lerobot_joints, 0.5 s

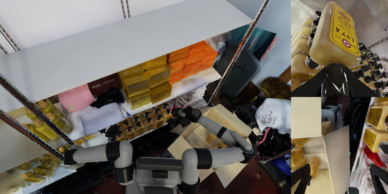R joints -55 73 -56 -133 -15 13 -81, 369 -163 360, 0 1 -100, 81 59 0, 89. L joints -30 81 -89 -122 117 -64 -8, 364 312 261, 95 11 -30, 30 -64 70, 26. Camera -130 47 1441, 54 3 -84, 5 -100 0
{"right_j1.pos": -54.5, "right_j2.pos": 72.7, "right_j3.pos": -56.3, "right_j4.pos": -132.9, "right_j5.pos": -15.5, "right_j6.pos": 12.9, "right_j7.pos": -80.6, "right_grip.pos": 99, "left_j1.pos": -30.5, "left_j2.pos": 80.9, "left_j3.pos": -89.5, "left_j4.pos": -122.4, "left_j5.pos": 117.2, "left_j6.pos": -63.6, "left_j7.pos": -8.2, "left_grip.pos": 29}

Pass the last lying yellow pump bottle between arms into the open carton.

{"right_j1.pos": -56.6, "right_j2.pos": 71.5, "right_j3.pos": -58.3, "right_j4.pos": -131.6, "right_j5.pos": -15.2, "right_j6.pos": 11.9, "right_j7.pos": -80.6, "right_grip.pos": 100, "left_j1.pos": -27.5, "left_j2.pos": 82.3, "left_j3.pos": -85.0, "left_j4.pos": -124.2, "left_j5.pos": 113.5, "left_j6.pos": -63.6, "left_j7.pos": -6.4, "left_grip.pos": 0}
